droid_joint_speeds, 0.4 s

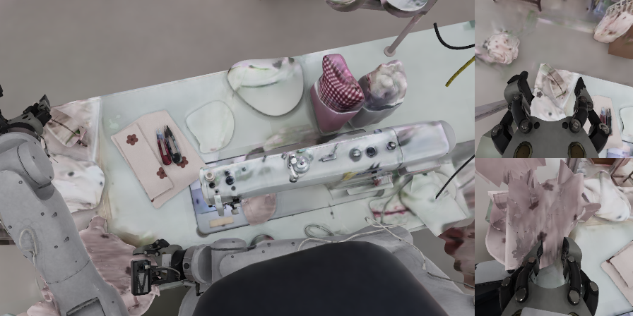R joints -58 -82 5 -91 -71 2 25, 211 261 52, 19 87 -46, 98 -17 9, 36. L joints 60 -78 -100 -95 82 4 -68, 578 412 201, 74 20 -64, 26 -97 0, 84. Camera 211 25 1006, 20 -4 -98, -22 -98 0

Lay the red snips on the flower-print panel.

[0.00, 0.00, 0.03, 0.02, -0.01, 0.04, 0.00, 0.70, 0.00, 0.00, 0.00, 0.00, 0.00, 0.00, 0.00, 0.29]
